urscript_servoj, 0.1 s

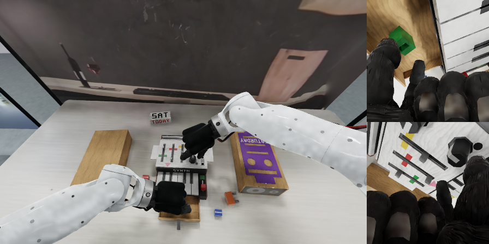R joints -25 -59 5 -67 -91 -53 -42, 444 -40 126, -21 1 -98, -5 -100 0, 34, tips -9 -119 185, -12 -169 185, -4 -125 121, 9 -128 111, 20 -126 100. L joints 64 -48 -27 -101 87 -40 3, 296 13 46, -24 -8 -97, 30 -95 0, 31, tips 0 120 187, -4 168 185, 1 124 124, 13 124 111, 23 124 101. Camera 162 -14 613, 67 1 -74, 1 -100 -1
servoj([-0.4418, -1.0285, 0.0941, -1.1698, -1.5856, -0.9208, -0.7263]) # right
rq_move(163) # right
set_thumb([-0.009, -0.119, 0.185]) # right
set_index([-0.012, -0.169, 0.185]) # right
set_middle([-0.004, -0.125, 0.121]) # right
set_ring([0.009, -0.128, 0.111]) # right
set_little([0.020, -0.126, 0.100]) # right
servoj([1.1227, -0.8361, -0.4654, -1.7588, 1.5106, -0.6902, 0.0596]) # left
rq_move(171) # left
set_thumb([0.000, 0.120, 0.187]) # left
set_index([-0.004, 0.168, 0.185]) # left
set_middle([0.001, 0.124, 0.124]) # left
set_ring([0.013, 0.124, 0.111]) # left
set_little([0.023, 0.124, 0.101]) # left

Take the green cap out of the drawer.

servoj([-0.4405, -1.0246, 0.0943, -1.1765, -1.5851, -0.9189, -0.7200]) # right
rq_move(152) # right
set_thumb([-0.008, -0.120, 0.185]) # right
servoj([1.1277, -0.8361, -0.4642, -1.7602, 1.5165, -0.6850, 0.0643]) # left
rq_move(161) # left
set_index([-0.003, 0.167, 0.185]) # left
